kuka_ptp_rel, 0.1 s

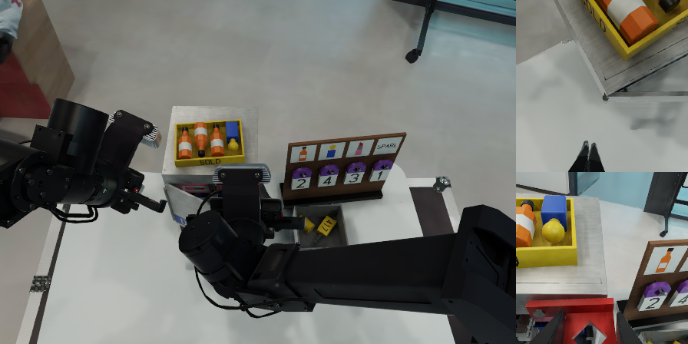R joints 60 105 57 12 63 29, 342 -15 204, 94 -13 -31, -11 -99 7, 33. L joints -23 80 62 -37 2 7, 337 158 226, 47 -26 -84, -49 -87 0, 0. Camera -28 -5 780, 57 -3 -82, -4 -100 1

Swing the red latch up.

R: PTP_REL {A1 0.19, A2 0.42, A3 1.34, A4 -1.76, A5 0.68, A6 -1.61}
R: GRIP(27.4)
